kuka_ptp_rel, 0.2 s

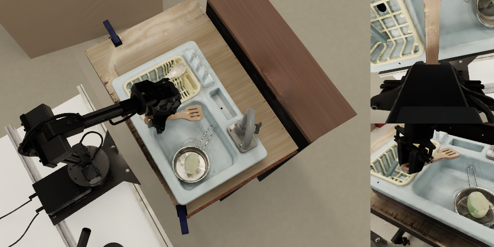R joints -1 -11 32 7 84 13, 195 6 153, -29 11 -95, -31 -95 -1, 24. Camera 110 -278 1031, 16 25 -96, 84 -54 0

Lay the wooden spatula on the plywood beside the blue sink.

PTP_REL {A1 0.77, A2 -0.06, A3 0.01, A4 0.04, A5 -0.60, A6 0.21}
GRIP(0.0)
